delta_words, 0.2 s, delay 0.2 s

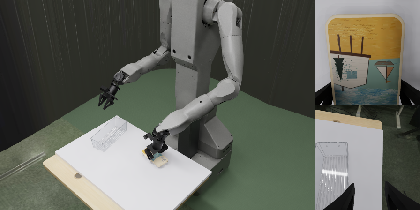R -347 1112 1613, -52 58 -63, -81 -11 57, 39. L -15 1279 1347, -15 97 19, 77 -1 64, 81. Base. Camera 1305, 0 56 83, 100 0 0

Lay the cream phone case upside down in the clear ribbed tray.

R right 37 up 4 near 11 tipnear 7 ccw 14 tipleft 3 close 12 L left 5 up 43 near 3 tipaway 12 ccw 8 tipleft 2 close 10 B500500500
